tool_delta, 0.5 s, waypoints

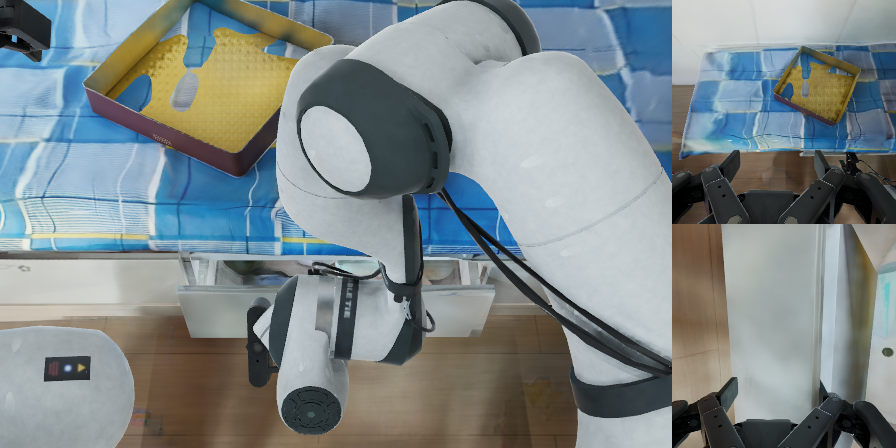R -25 1053 570, 0 67 75, 0 -75 67, 89. L -332 508 552, 1 88 48, 100 0 -2, 89. Camera 851, 0 82 57, 100 0 0

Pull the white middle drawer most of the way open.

R504436417527499500499
